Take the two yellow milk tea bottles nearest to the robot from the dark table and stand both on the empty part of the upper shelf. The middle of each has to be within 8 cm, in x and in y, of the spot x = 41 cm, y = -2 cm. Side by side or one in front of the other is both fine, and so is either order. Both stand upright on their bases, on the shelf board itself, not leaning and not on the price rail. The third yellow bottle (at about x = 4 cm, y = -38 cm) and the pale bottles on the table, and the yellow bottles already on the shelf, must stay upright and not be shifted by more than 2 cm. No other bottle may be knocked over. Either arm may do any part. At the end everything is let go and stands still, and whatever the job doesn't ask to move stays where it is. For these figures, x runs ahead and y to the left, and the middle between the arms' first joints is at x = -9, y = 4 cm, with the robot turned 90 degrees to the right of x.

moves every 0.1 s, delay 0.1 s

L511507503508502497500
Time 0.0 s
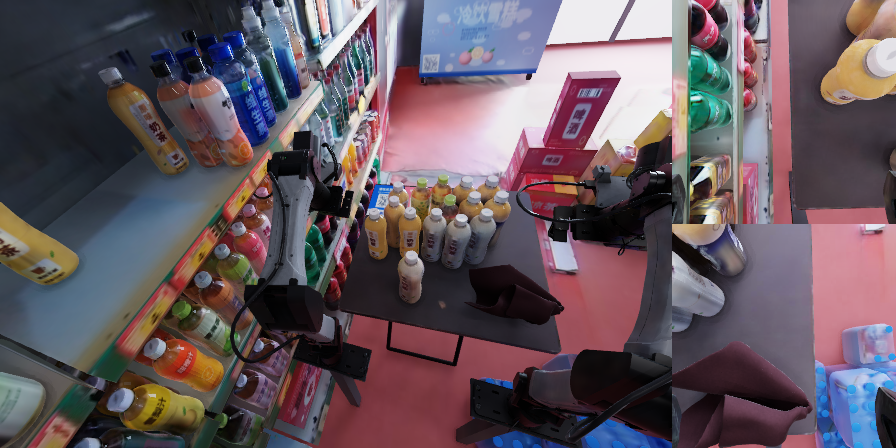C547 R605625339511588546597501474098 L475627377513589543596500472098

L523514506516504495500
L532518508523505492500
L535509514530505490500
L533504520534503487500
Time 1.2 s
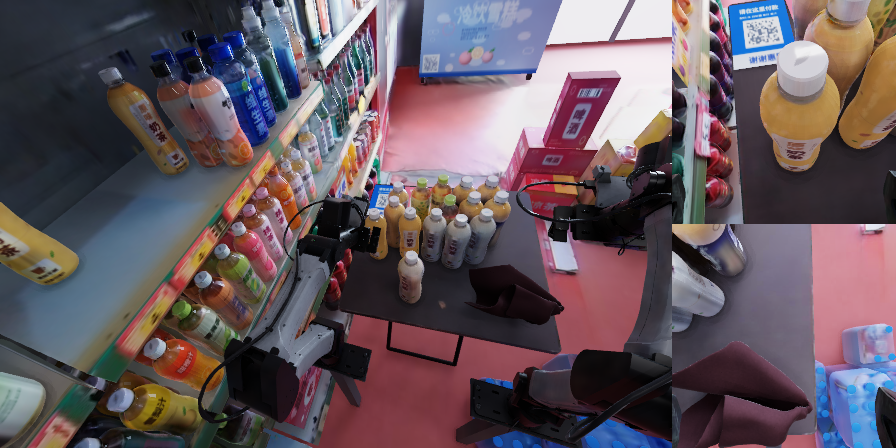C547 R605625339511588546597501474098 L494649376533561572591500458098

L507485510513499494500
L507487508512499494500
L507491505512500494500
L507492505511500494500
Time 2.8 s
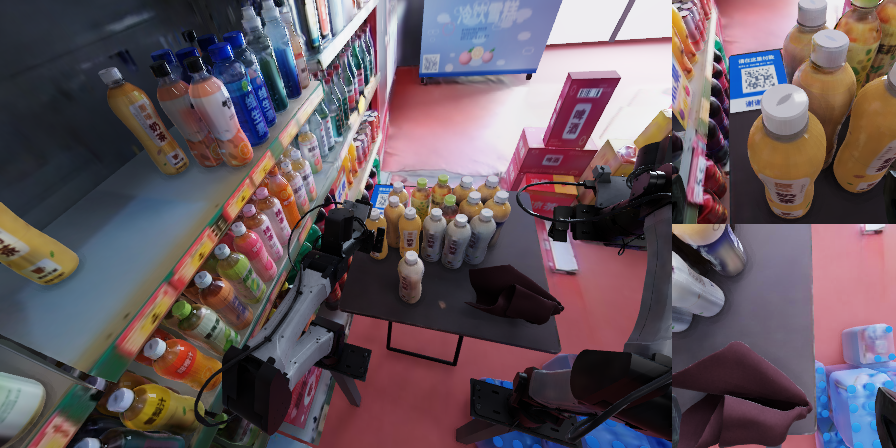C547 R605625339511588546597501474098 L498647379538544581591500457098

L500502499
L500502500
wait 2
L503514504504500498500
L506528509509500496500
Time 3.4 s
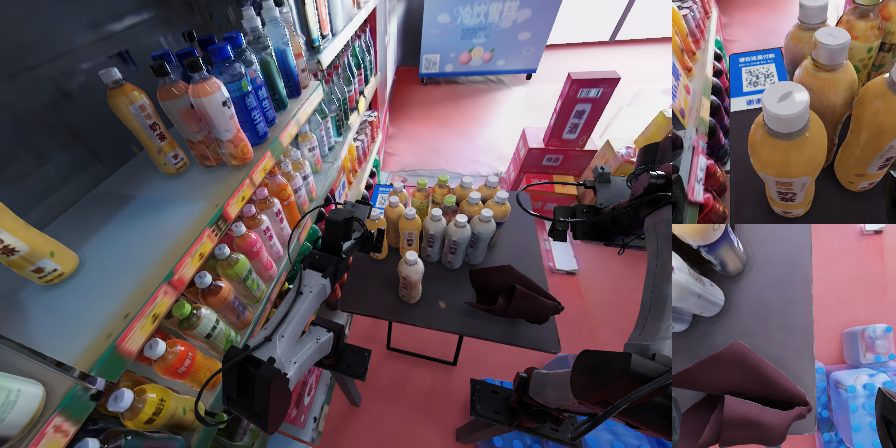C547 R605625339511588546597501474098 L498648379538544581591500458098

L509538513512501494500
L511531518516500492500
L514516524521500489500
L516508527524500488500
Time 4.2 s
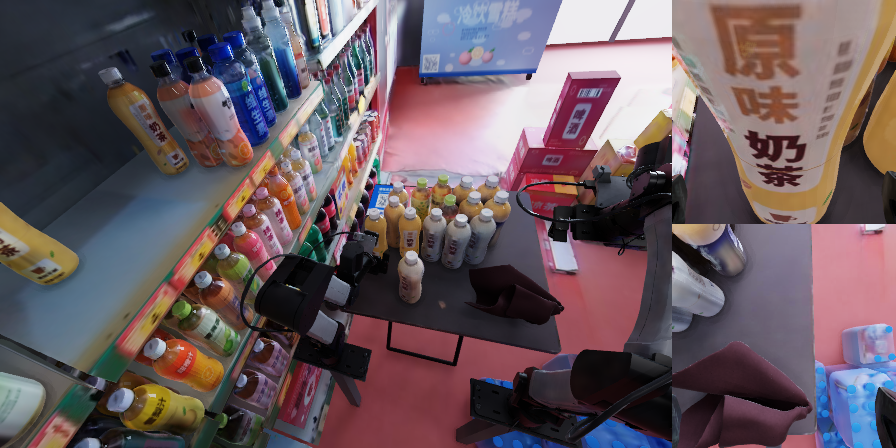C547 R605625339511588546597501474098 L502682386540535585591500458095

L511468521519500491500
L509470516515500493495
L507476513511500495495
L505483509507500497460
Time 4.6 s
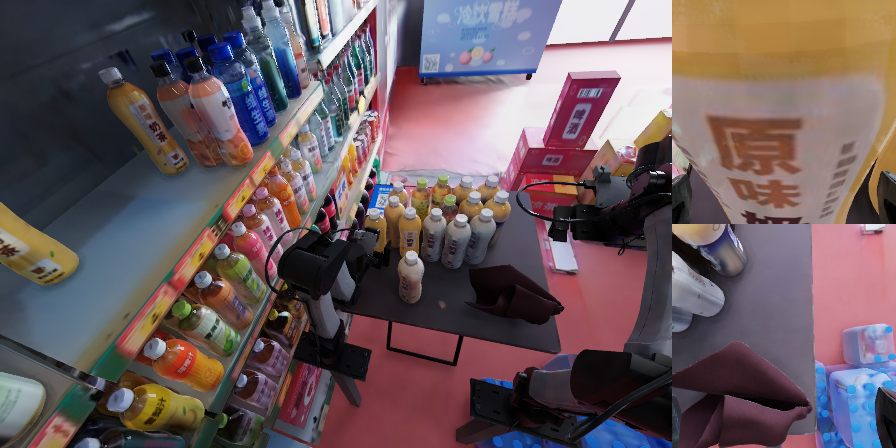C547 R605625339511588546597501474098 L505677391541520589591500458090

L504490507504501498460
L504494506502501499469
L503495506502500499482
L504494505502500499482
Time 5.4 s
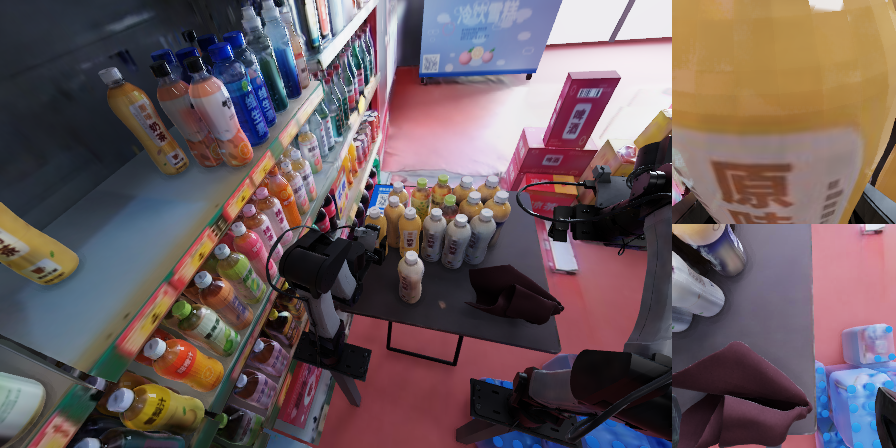C547 R605625339511588546597501474098 L505675393542518589591500458058

L495440489504500498490
L497444493507500497490
L500459499507500497490
L501481501504500498490
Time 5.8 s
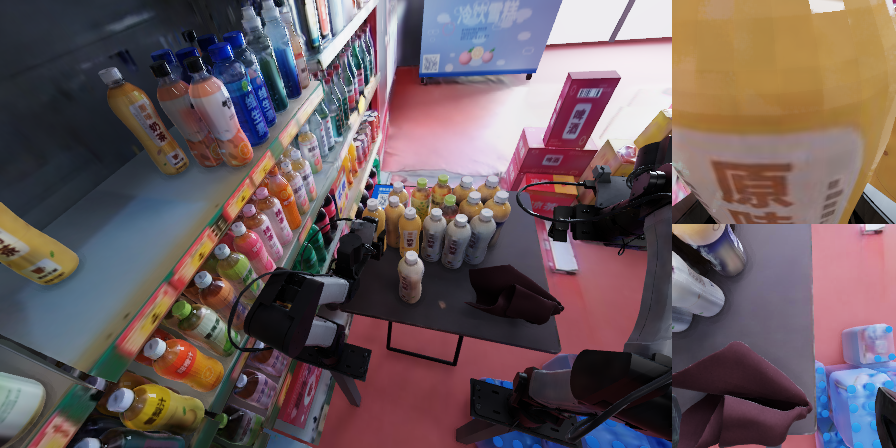C547 R605625339511588546597501474098 L504663390542518589591500458058

L501489500503500499490
L501481501506500497490
L502473503509500495490
L502471503511500495490
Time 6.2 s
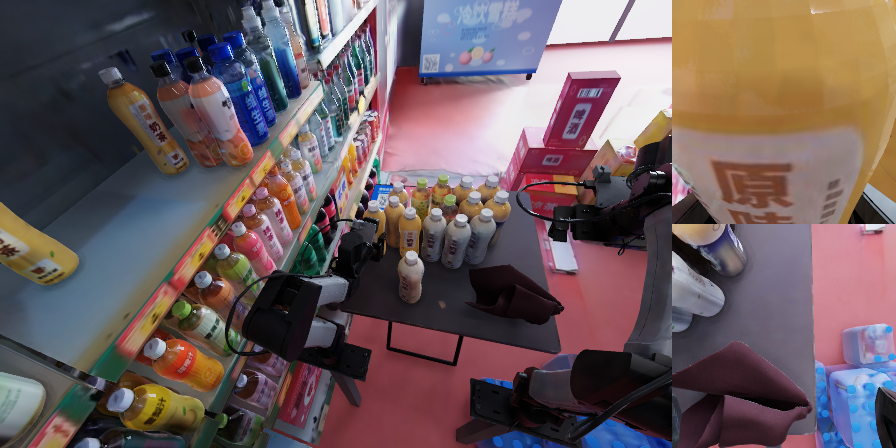C547 R605625339511588546597501474098 L504667389541525588591500458058

L502471503510500495490
L501472503510500495490
L501475503509500496490
L501482503507500497490
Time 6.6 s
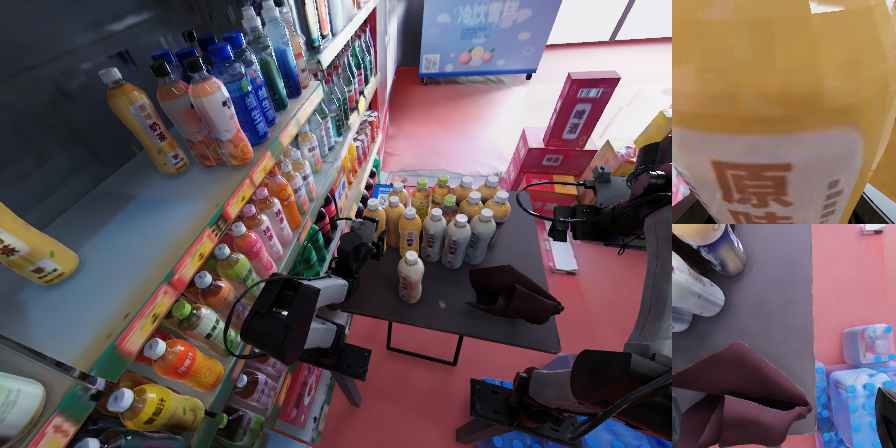C547 R605625339511588546597501474098 L504663389542520589591500457058

L501490503504500498490
L500496502
hold
L500503501
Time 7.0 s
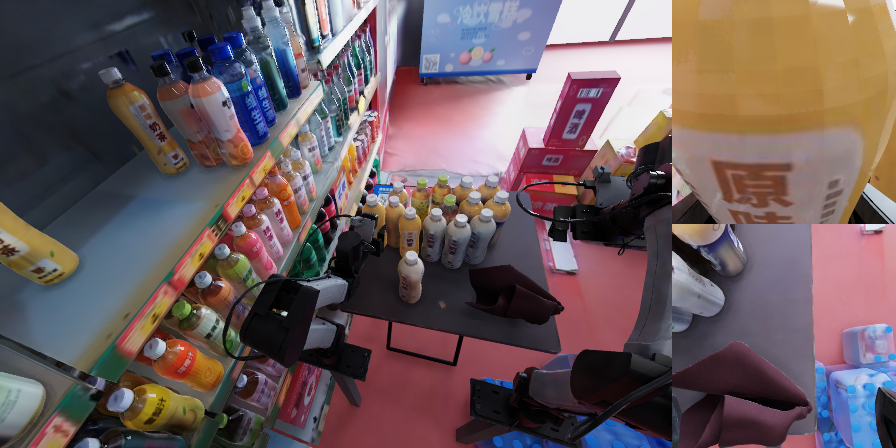C547 R605625339511588546597501474098 L504659390542514590591500457058

L500505500
L501505500
L501505500
L500505500
L500504500
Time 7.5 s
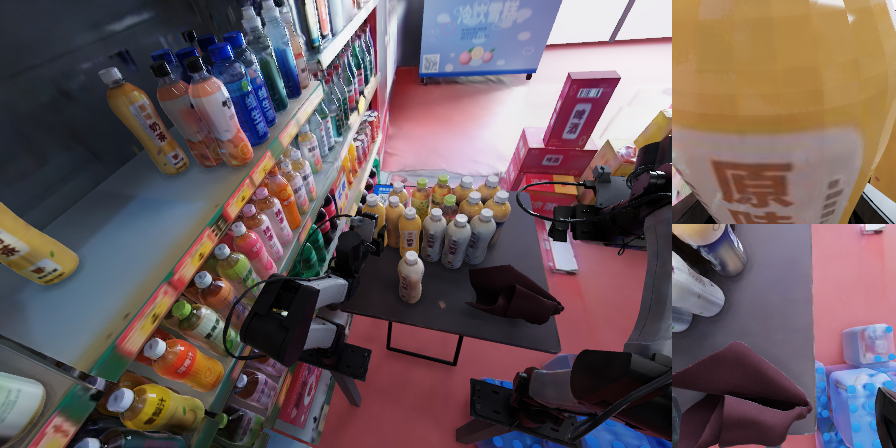C547 R605625339511588546597501474098 L504659390542514590591500457058

hold
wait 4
L492480492
L485460484
L479442478500499500490
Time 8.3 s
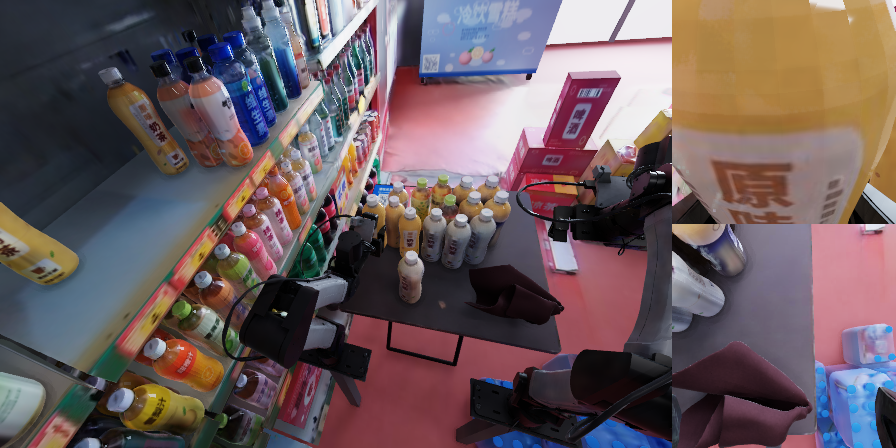C547 R605625339511588546597501474098 L504658389542515590591500458058

L477437477
L478449476494499503490
L479467476488499505490
L480477476484499507490
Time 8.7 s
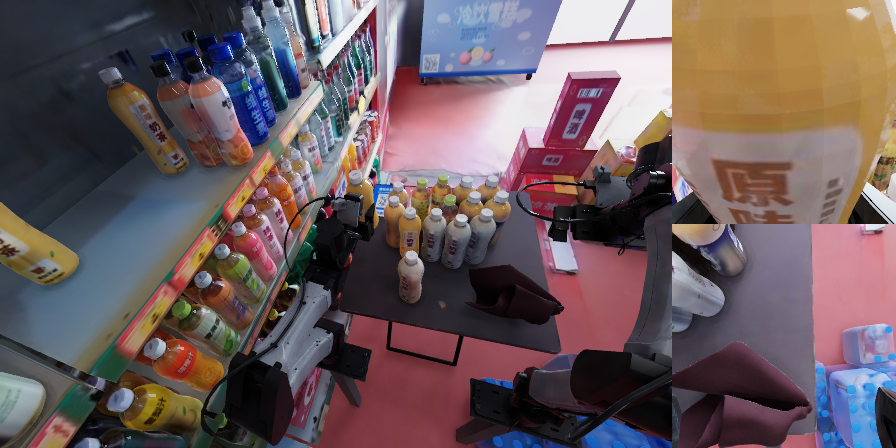C547 R605625339511588546597501474098 L496627383539500592592500461058

L480476477485499506490
L479469477487498505490
L479462476489498504490
L480458476491498503490
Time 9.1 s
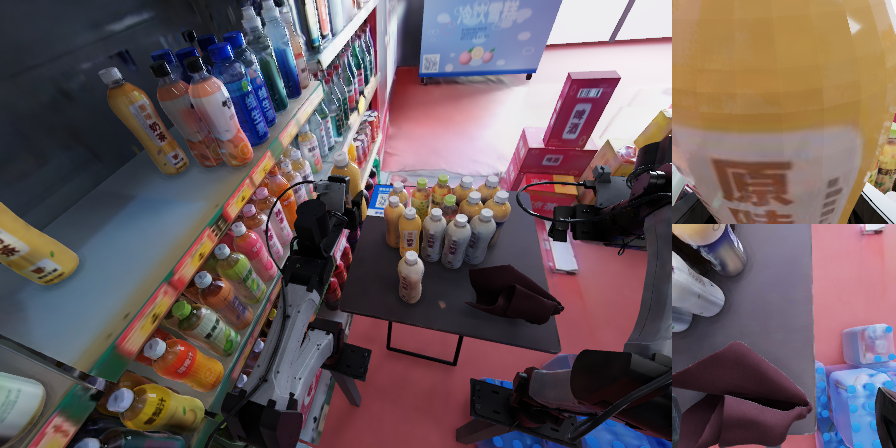C547 R605625339511588546597501474098 L489610377535505593594500465058

L481458478491497503490
L481460481491497503490
L482462484490496503490
L481464488489495502490
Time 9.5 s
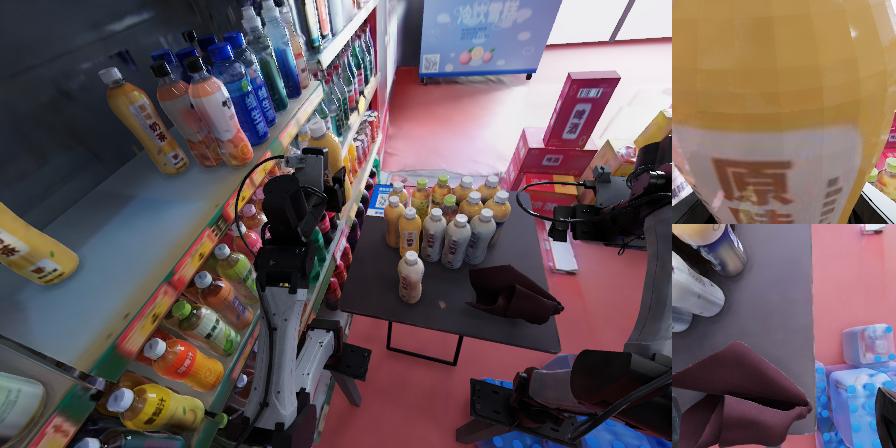C547 R605625339511588546597501474098 L481585370529501596596501471058

L481465489489494501490
L477466490490492500490
L474467490490489500490
L469473490489485499490
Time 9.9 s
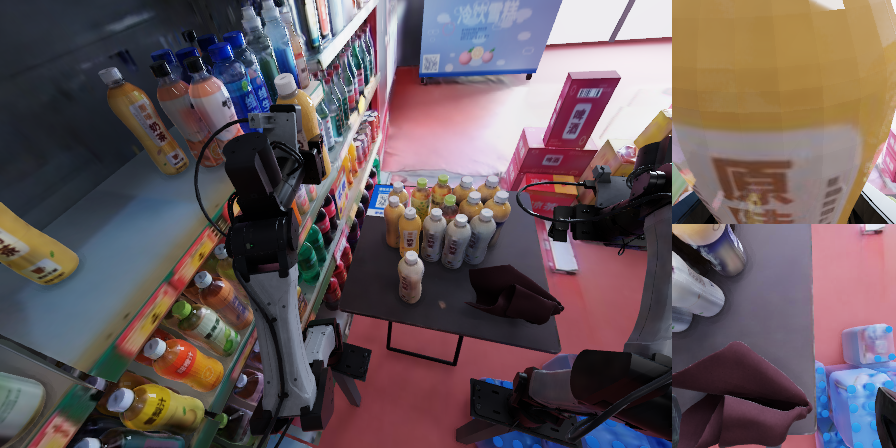C547 R605625339511588546597501474098 L472563366517500599598502483058

L466478491489483498490
L464494494488481497490
L464506496487481496490
L464518498486481494490
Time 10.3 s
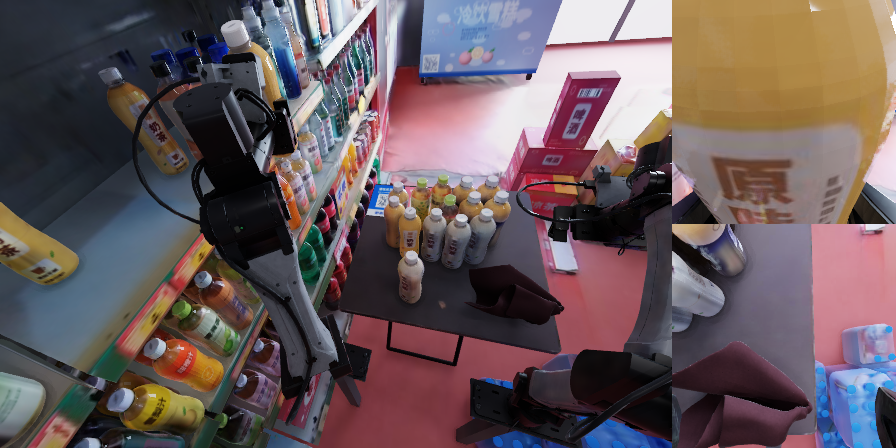C547 R605625339511588546597501474098 L460545361496495600600503505058

L459521497486478494490
L455523495488476493490
L453524492489474493490
L452525490490473493490
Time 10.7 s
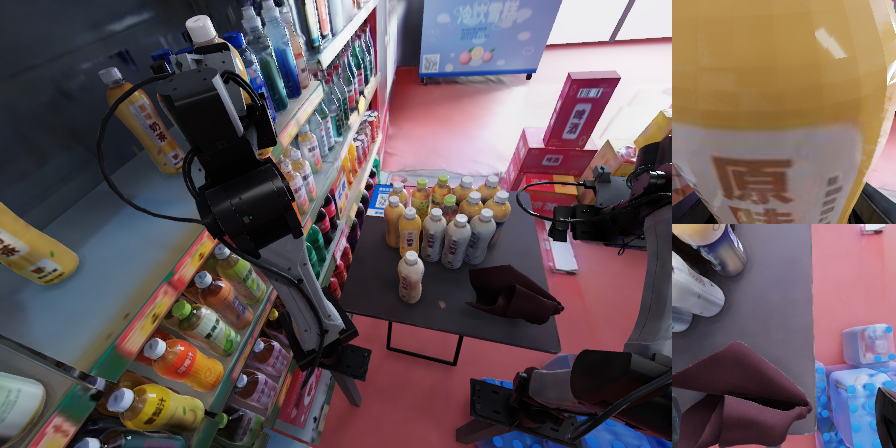C547 R605625339511588546597501474098 L449543358473499596596502527058

L452522488491473493490
L453518483493473494490
L453516480495472495490
L453517479495473494490
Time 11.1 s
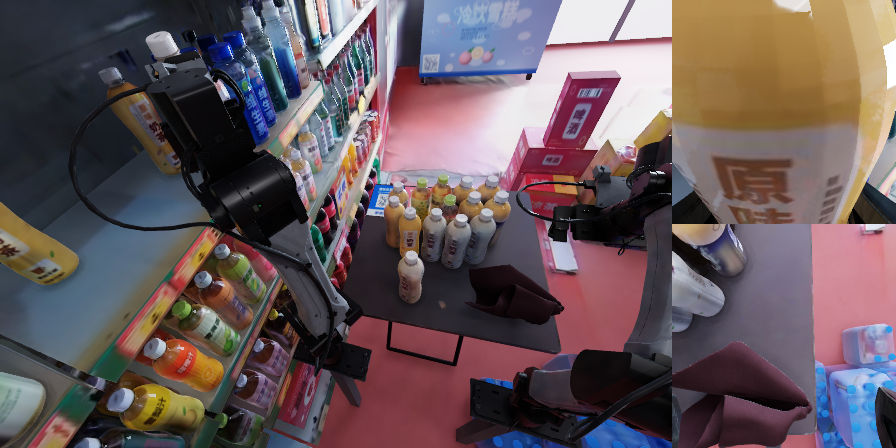C547 R605625339511588546597501474098 L435544353447502585585501553058

L454517480495474494490
L451514481497475495490
L450514484497477494490
L453512488498481495490
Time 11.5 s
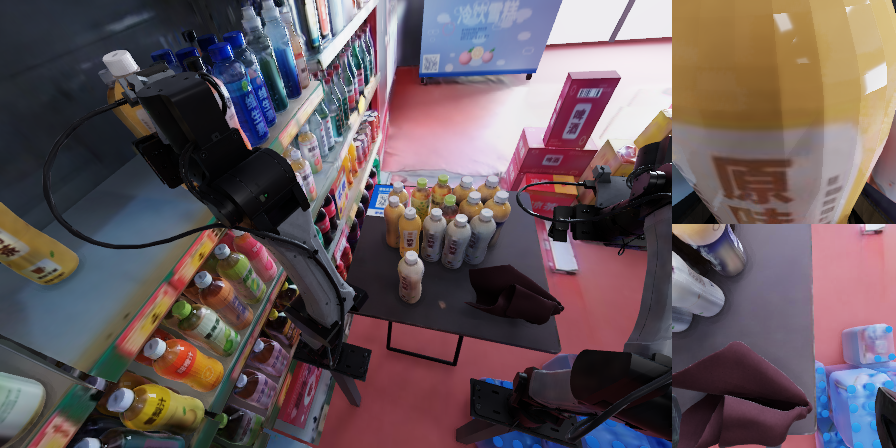C547 R605625339511588546597501474098 L422547346426505567567501574058

L452510495498485496490
L451510502498488496490
L448510506498489496490
L449513512498492495490
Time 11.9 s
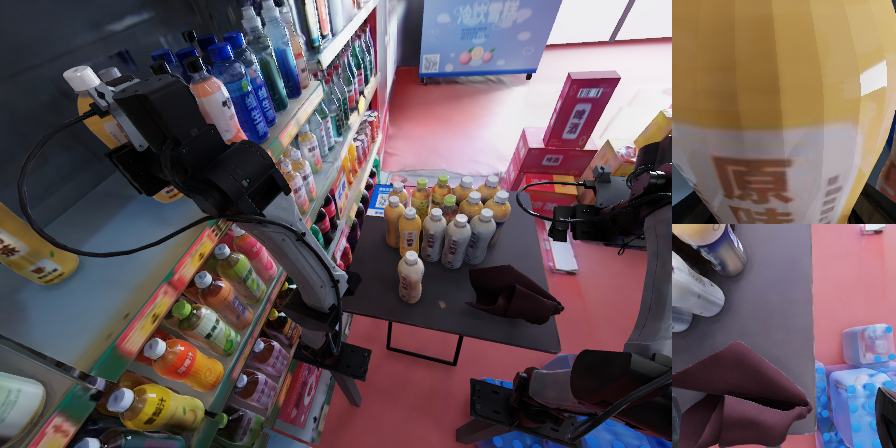C547 R605625339511588546597501474098 L409548343416508554554501584058

L456513514499494496490
L467510512499496497490
L481505506
L484505506
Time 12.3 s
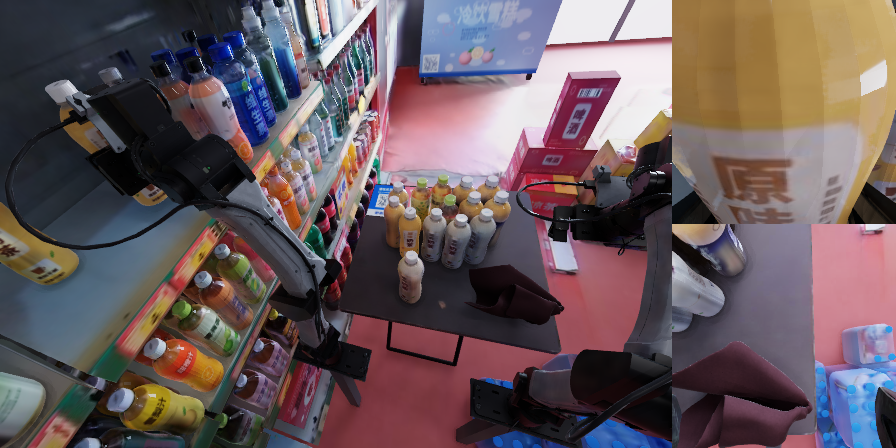C547 R605625339511588546597501474098 L396552347414513549550501587058

L487506505500499499490
L488507505
L490510504
L491511505500499497490
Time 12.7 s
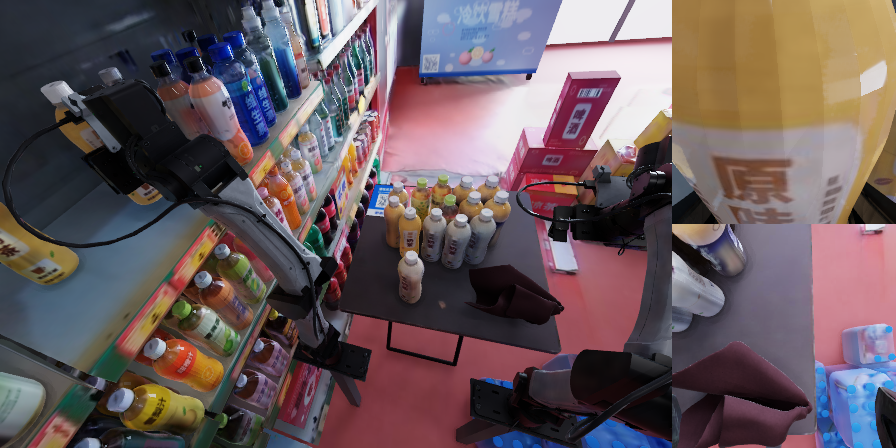C547 R605625339511588546597501474098 L393552349414513549549501587058

L494513503499499497490
L499511500
L500511499
L502510498
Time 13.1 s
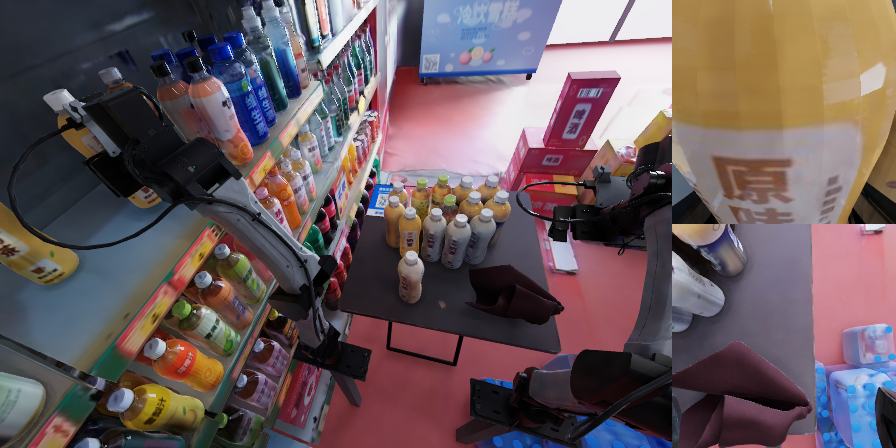C547 R605625339511588546597501474098 L391556350414515548549501587058

L503506498
L504503498501500500523
L503503498501500500523
L502504498500500499518
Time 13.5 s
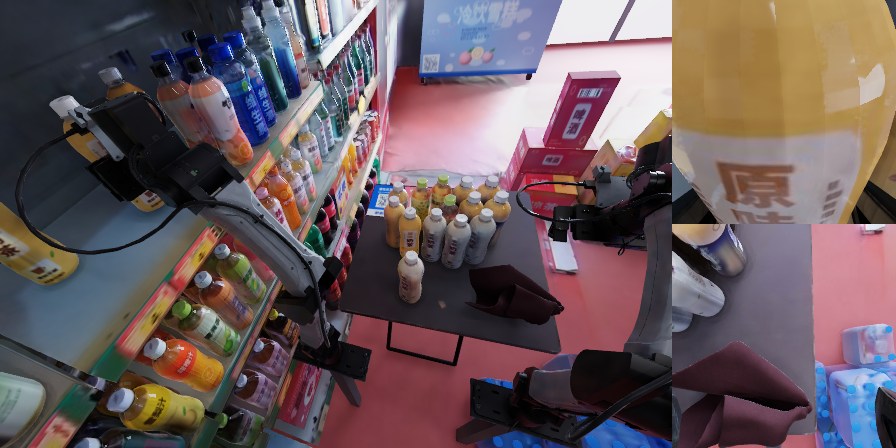C547 R605625339511588546597501474098 L391555350413511548549501587071

L500523500496500492500
L494538504493500486500
L490547506491500483500
L489548506491500482500
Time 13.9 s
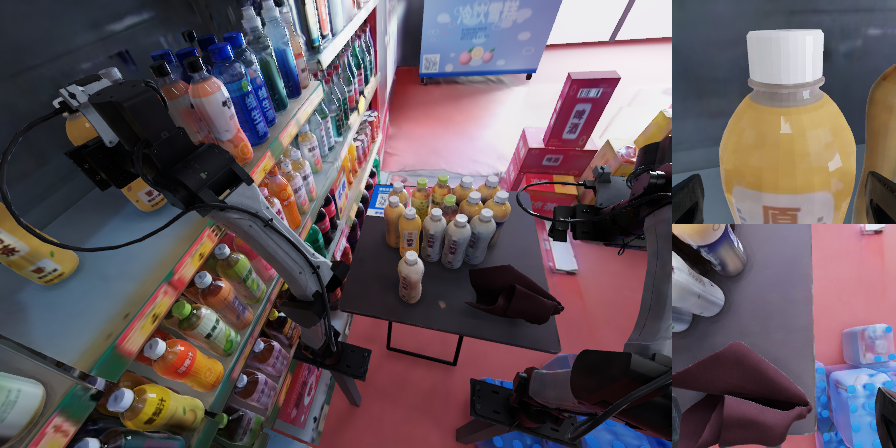C547 R605625339511588546597501474098 L394546348413498549549501587080

L490546505491500483500
L494540504492500485500
L499531501494500488500
L503522499495500491500
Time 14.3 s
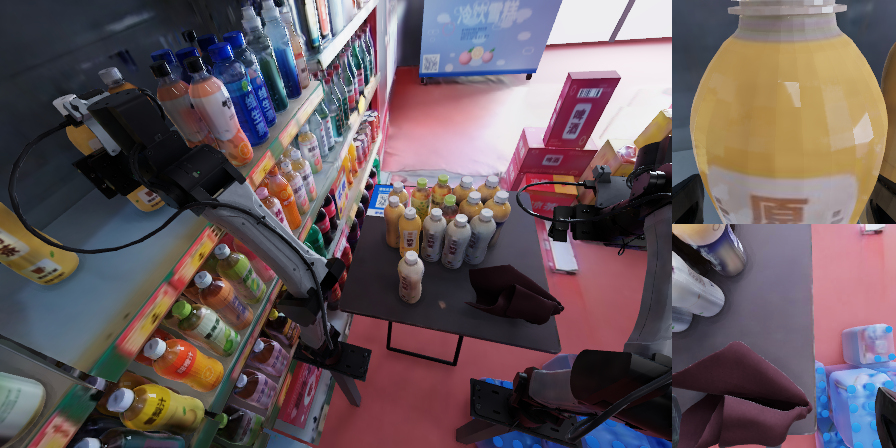C547 R605625339511588546597501474098 L391553350413508548549500587080

L503514498497500494500
L503509498498500496500
L502504498
L502500499
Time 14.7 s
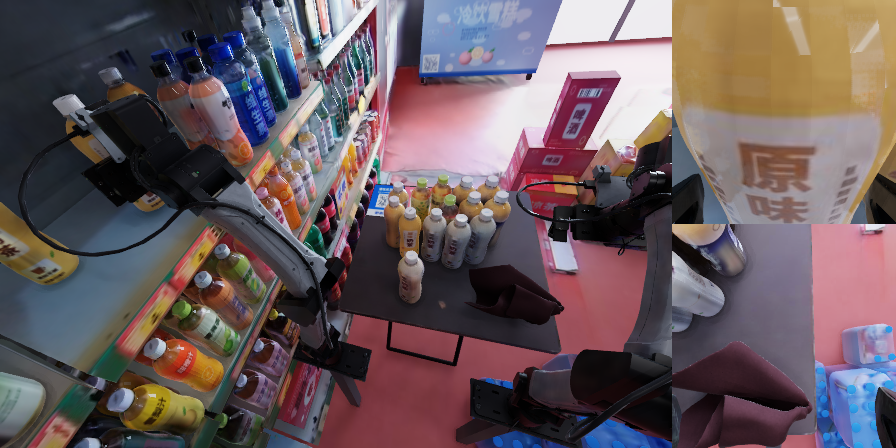C547 R605625339511588546597501474098 L391558349414515548549500587080

L502497499
L502496499
L501496499
L501496499
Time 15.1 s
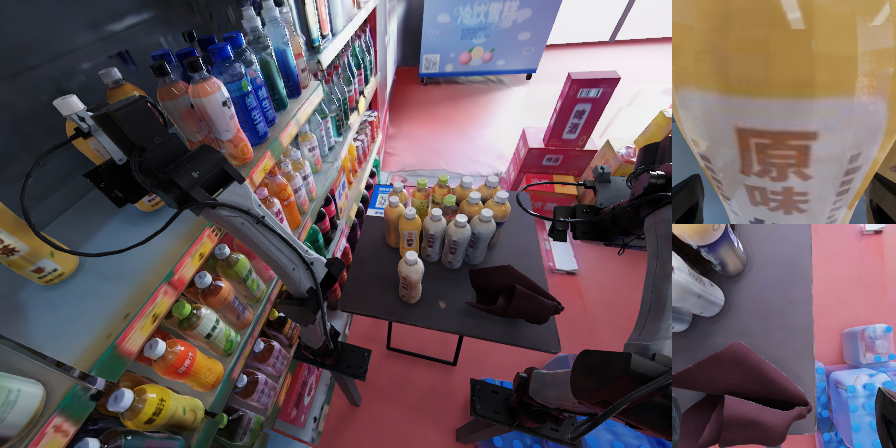C547 R605625339511588546597501474098 L391559349414516548549500587080

L501496499
L502496500
L501496500
L501496499
L514495492
L528495487
L539495482500501501500
L546499481499503500506
L545504483498504498506
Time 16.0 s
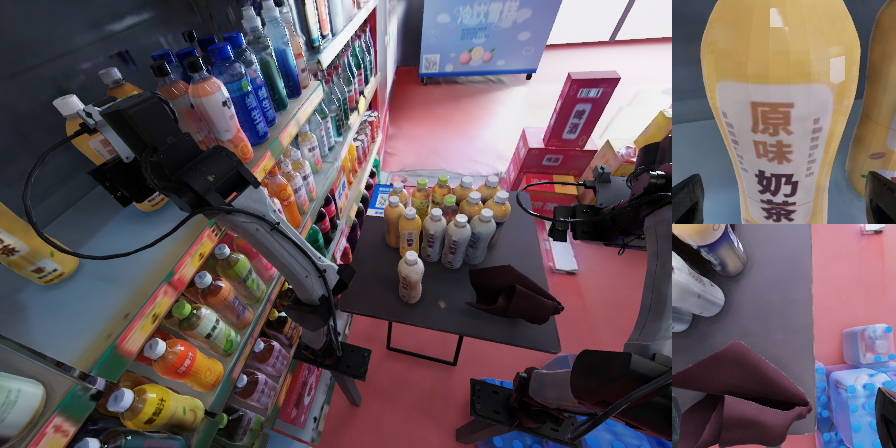C547 R605625339511588546597501474098 L399555345414512549549500587081

L541510489497506496500
L540513500496511495500
L540516510496516495500
L537516515496517495500
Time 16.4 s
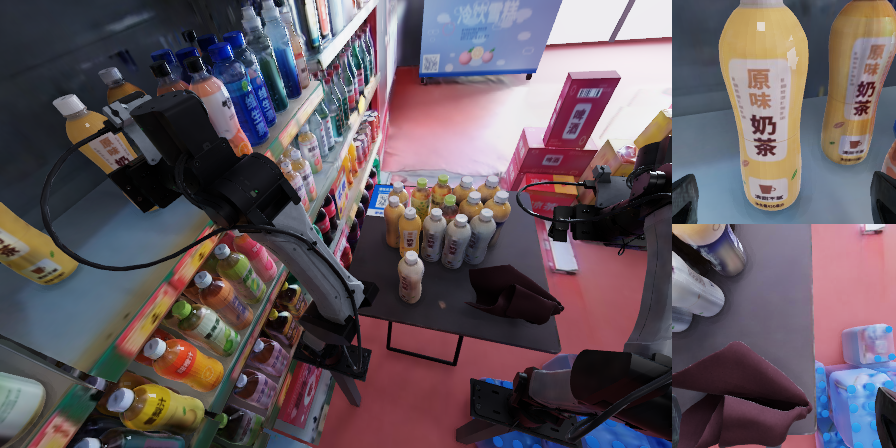C547 R605625339511588546597501474098 L414553341417510554555499584085

L535515519496520496500
L533516523495522496500
L532515526495523496500
L533516530494525496500
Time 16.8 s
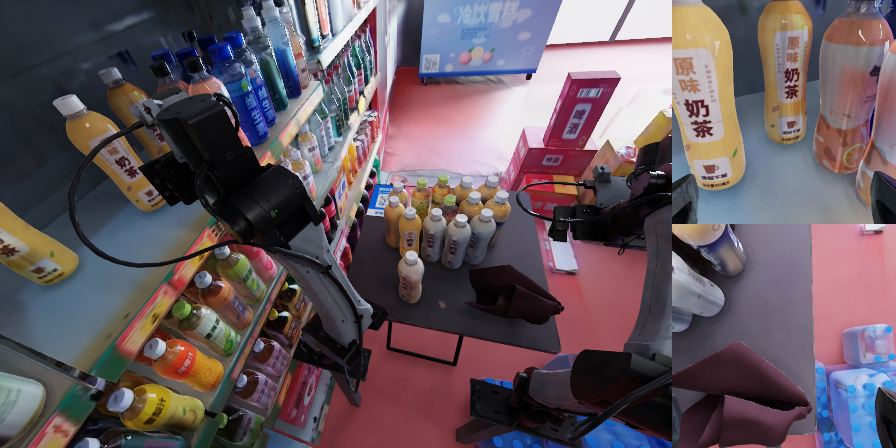C547 R605625339511588546597501474098 L428553345430509571571499571085

L534516529495526497500
L535514526495526498500
L538515524495527499500
L541515525496528500500
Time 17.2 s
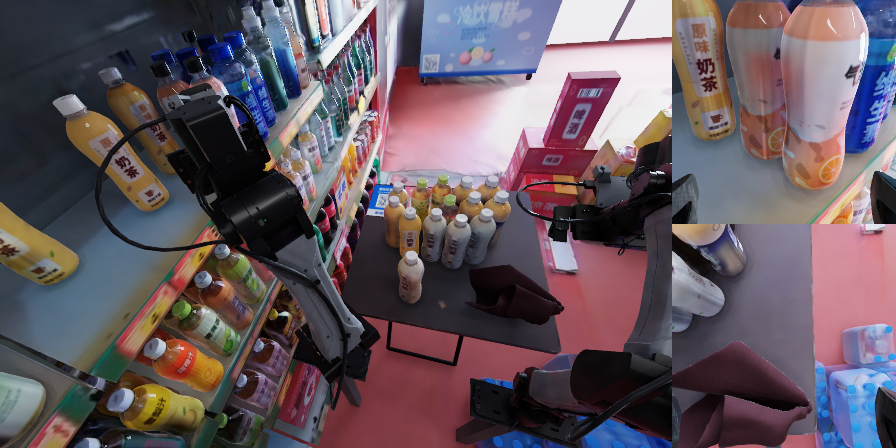C547 R605625339511588546597501474098 L439555353451512586587498549085

L542520523496528500500
L541519521497527500500
L539518518498525501500
L540518517499526502500
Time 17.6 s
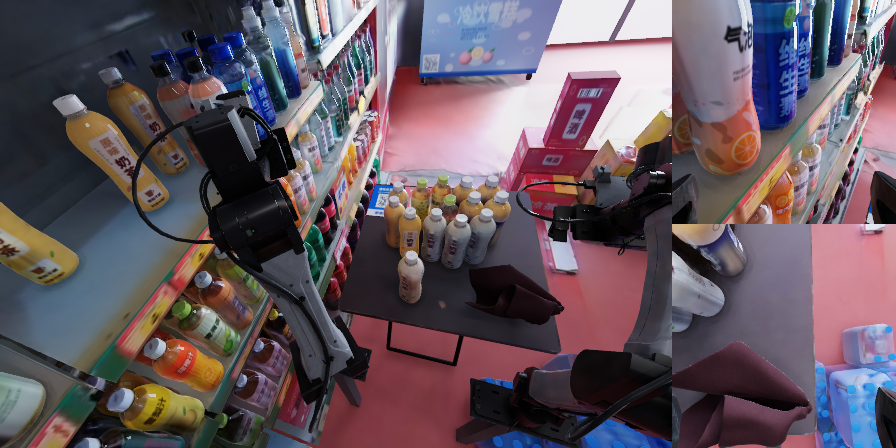C547 R605625339511588546597501474098 L452562359478517596597498522085

L538521515500524502500
L536522513501523502500
L537524512501522502493
L536525511502521502493
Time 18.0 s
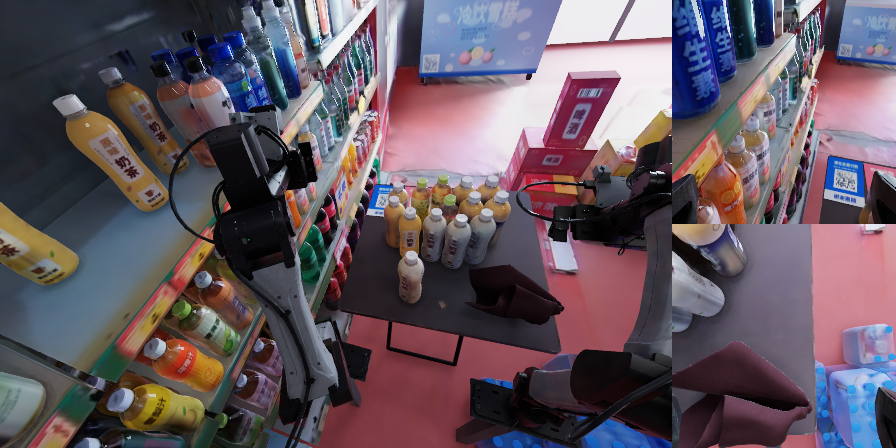C547 R605625339511588546597501474098 L464570362503519598600497497084

L533523509502519503500
L529524508502517503500
L529525508502517502500
L530529508502517502500
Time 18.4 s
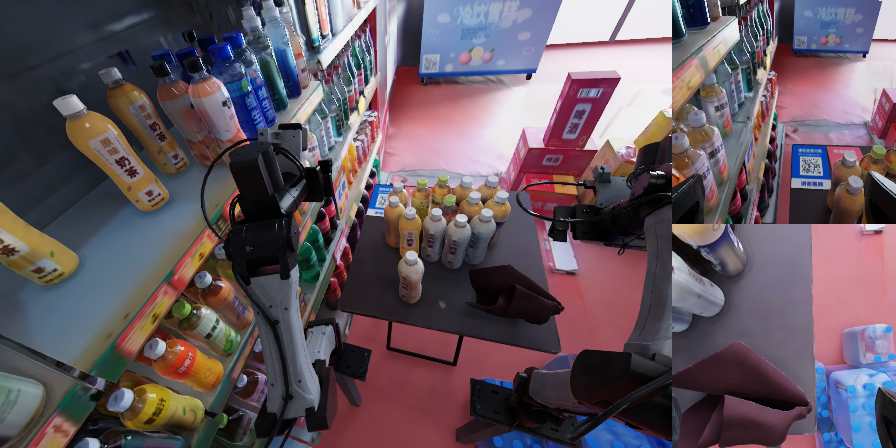C547 R605625339511588546597501474098 L474579364523520595597498477079

L531531507502517502495
L531531506503517502495
L529529506503516502500
L528530507503515501500
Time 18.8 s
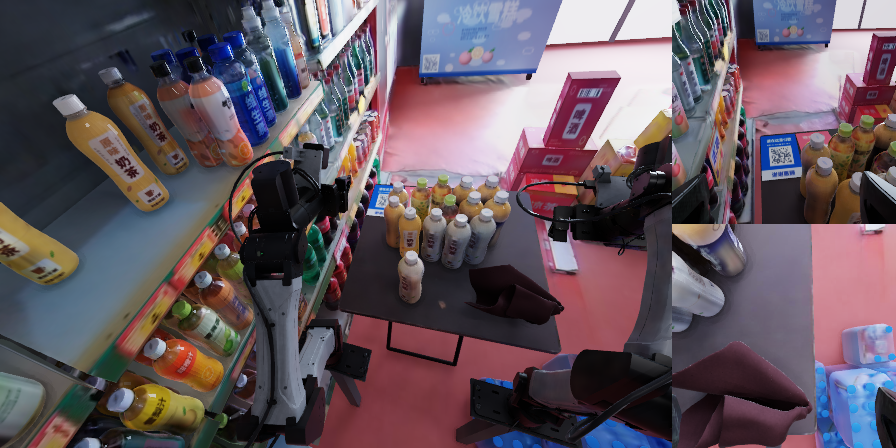C547 R605625339511588546597501474098 L484591365539522590592497461074

L528530507503515501500
L528532506503515501500
L527533507504514501495
L527533508504514501495
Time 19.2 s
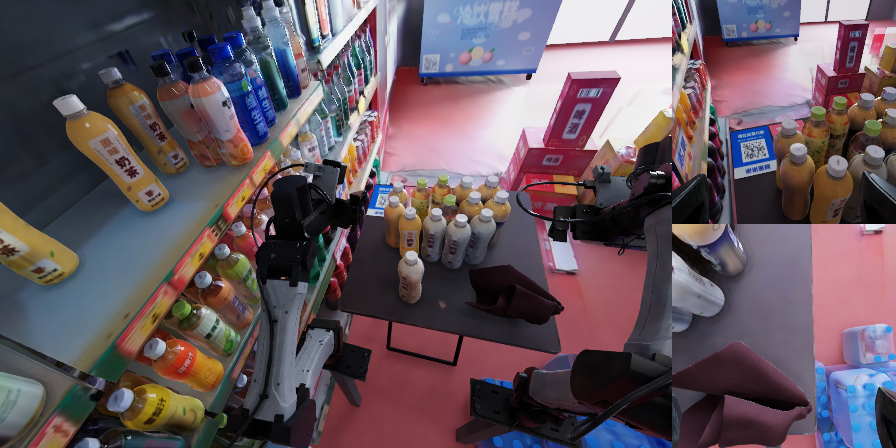C547 R605625339511588546597501474098 L492603367551523583586497448073

L526532508504513501500
L524531510505512500500
L523532511505511500500
L522533512505511500500
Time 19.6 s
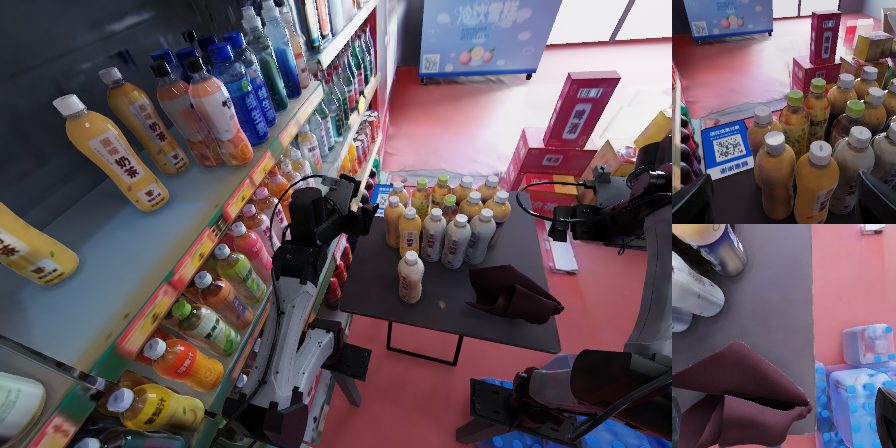C547 R605625339511588546597501474098 L499615369560524576579497439070

L522534513505510500500
L521535514505510500500
L520536515505509500500
L519536513505509499500
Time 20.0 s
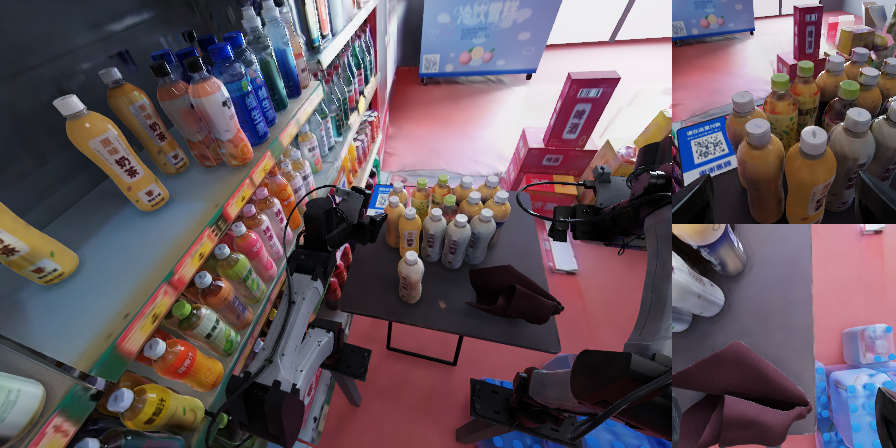C547 R605625339511588546597501474098 L504628373566523571574497433070

L520535511506508499500
L519535509506508499500
L519535507506507499500
L517533505507506498500
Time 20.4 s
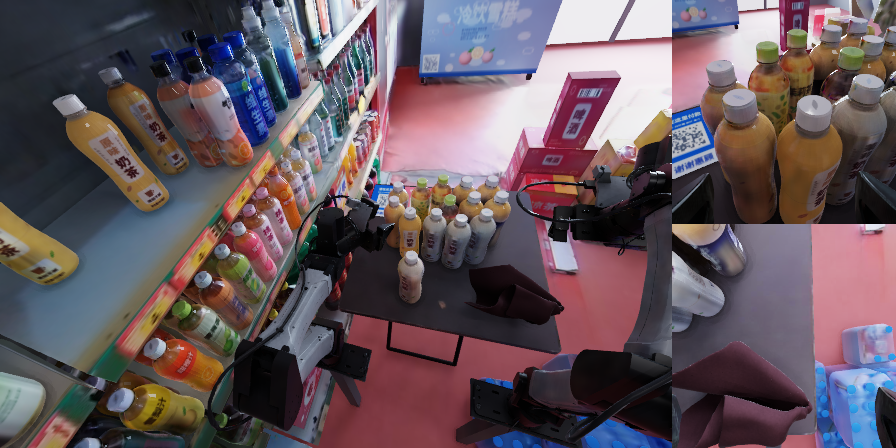C547 R605625339511588546597501474098 L509643377571525567569496428070

L516532503507506498500
L513528502507504498500
L510520501507503498500
L509513499507503497500
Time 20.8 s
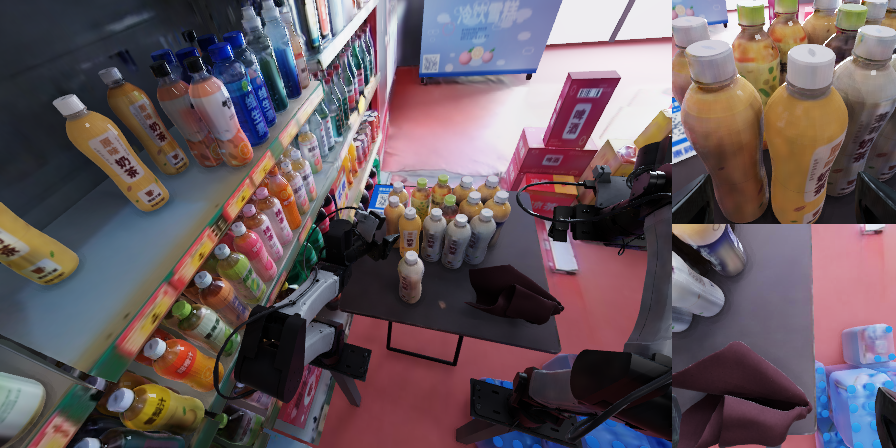C547 R605625339511588546597501474098 L514655379574524563566496425070

L506511499506501498500
L505512499505501498500
L504512498503500499500
L503511499
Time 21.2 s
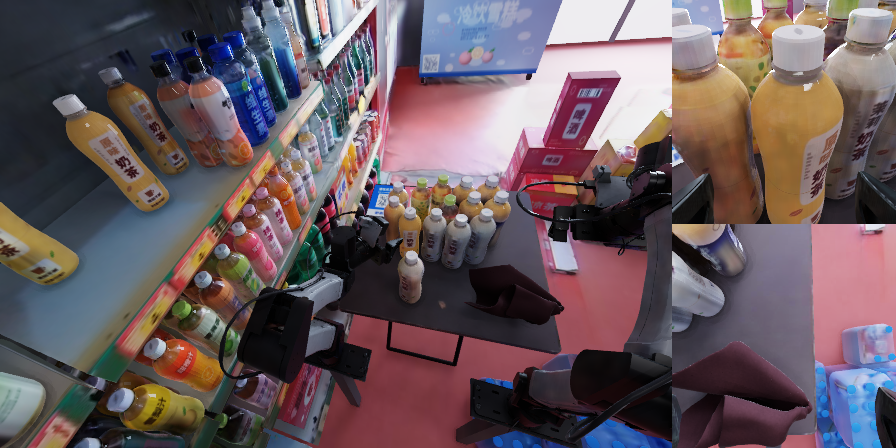C547 R605625339511588546597501474098 L516659379575520563564498423070

L502510498
L501512498
L501515497
L501515496
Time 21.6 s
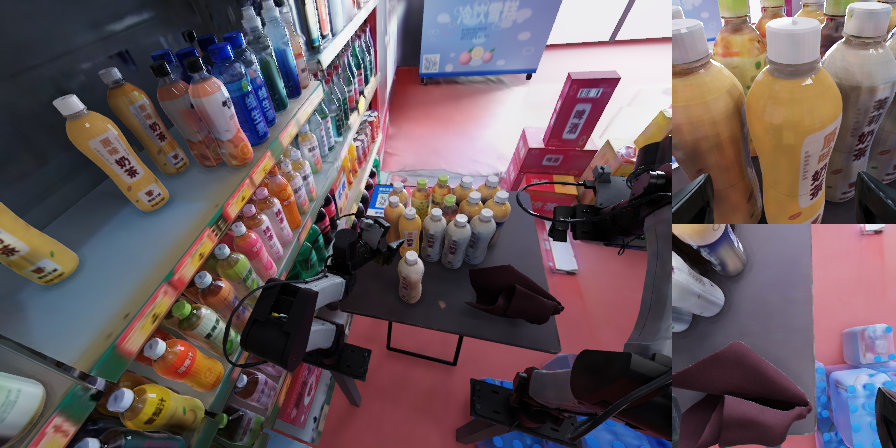C547 R605625339511588546597501474098 L517661379576518563564499423070

L500512496
L499509497
L499508497
L499509497
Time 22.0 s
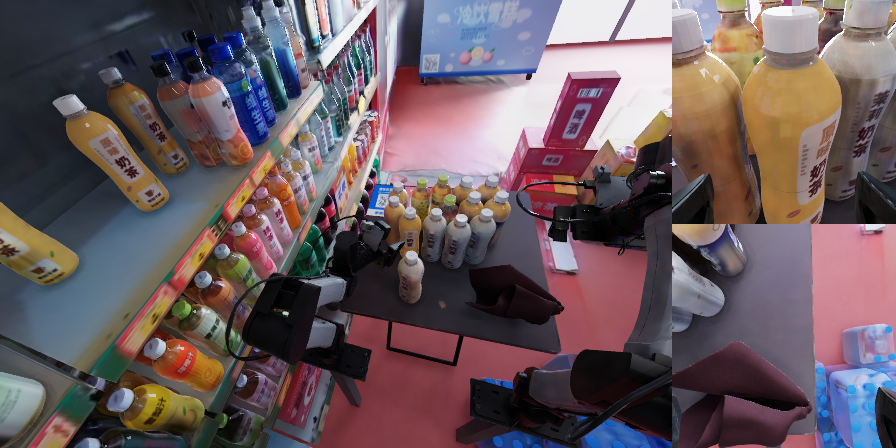C547 R605625339511588546597501474098 L517662379576517563564500423070

L499510497
L499511497
L500510497
L500505498
